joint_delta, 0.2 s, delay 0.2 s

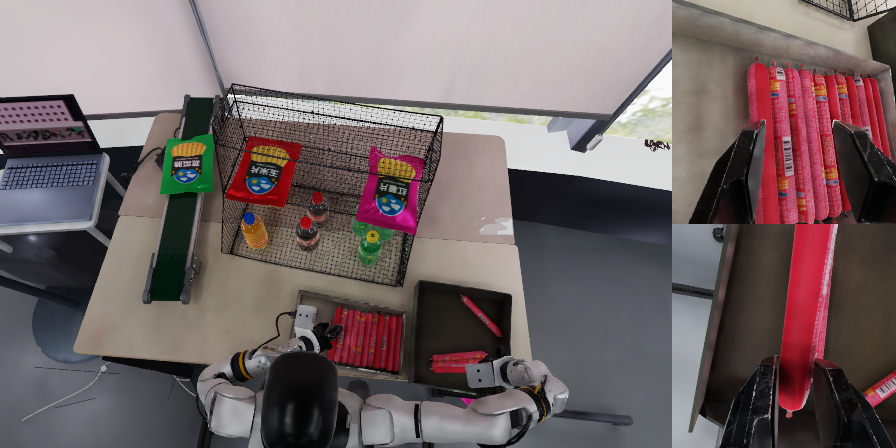R joints -27 -111 81 46 22 -79 36, 128 -394 90, 18 21 -96, 97 13 21, 17. L joints -23 31 -48 -43 -95 18 67, 213 -35 69, 57 -55 -61, -20 -81 55, 38. Camera -10 -43 1113, 44 1 -90, 5 -100 1

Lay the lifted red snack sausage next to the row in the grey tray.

R498500496500496499497484 L500500500500500500500501
